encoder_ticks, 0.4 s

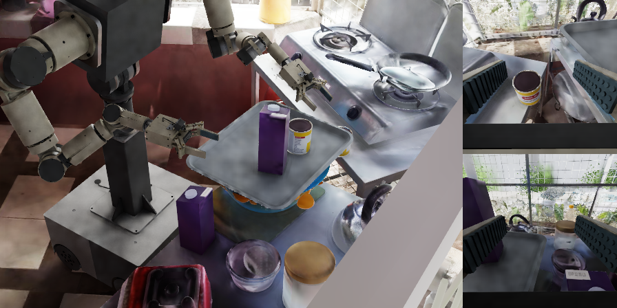R joints 129 -90 43 103 -39 -55 -131, 610 -261 308, 99 15 -5, 15 -99 0, 75. L joints -116 -88 133 -103 23 56 -36, 698 266 170, 88 -22 -42, -25 -97 0, 75. Base. Camera 1343 -1303 1326, -42 65 -63, 84 54 0
3511,1027,2541,3219,1607,1420,561,75,727,1050,3557,882,2309,2680,1635,75,0,0,2048

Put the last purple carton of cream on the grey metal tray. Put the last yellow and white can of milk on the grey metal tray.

3472,1051,2555,3236,1590,1439,576,75,738,1045,3537,919,2327,2645,1622,76,0,0,2048
